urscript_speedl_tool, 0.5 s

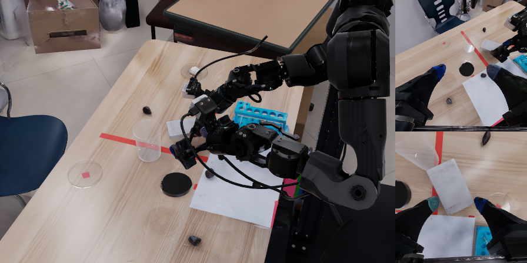R -1 855 946, -54 83 12, 20 0 98, 75. L -18 715 736, -62 55 57, 71 9 69, 87. Camera 912, 0 68 73, 100 -1 0

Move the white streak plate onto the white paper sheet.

speedl(in_tool([-0.072, -0.062, 0.009, -0.15, 0.00, 0.21]), a=5) # right
rq_move(163) # right
speedl(in_tool([0.000, 0.000, 0.000, 0.00, 0.00, 0.00]), a=5) # left
rq_move(18) # left
